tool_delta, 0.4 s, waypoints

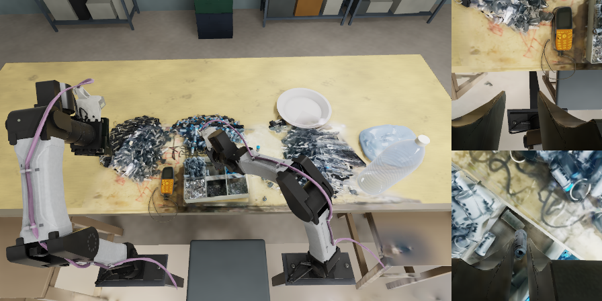R -62 840 476, -46 71 53, 76 0 65, 13. L -369 578 361, 1 89 46, 100 0 -2, 35. Camera 895, -2 85 53, 100 2 0

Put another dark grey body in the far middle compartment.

R499501501499500500487 L500500500500500500501
